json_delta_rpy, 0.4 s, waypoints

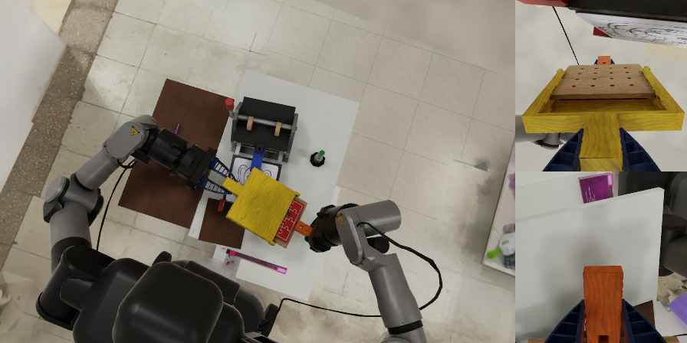R 319 -226 123, -17 23 -96, -98 4 18, 29. L 341 15 168, -10 -97 -21, 98 -6 -19, 29. Camera 228 -119 1245, 16 8 -98, 41 -91 0

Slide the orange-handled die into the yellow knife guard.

{"right": {"position": {"x": 0.3, "y": 11.5, "z": 2.8}, "rotation": {"roll": 0.1, "pitch": -0.1, "yaw": 0.2}, "grip": 0.00}, "left": {"position": {"x": -1.9, "y": -11.3, "z": -1.2}, "rotation": {"roll": 0.0, "pitch": -0.1, "yaw": -0.1}, "grip": 0.00}}
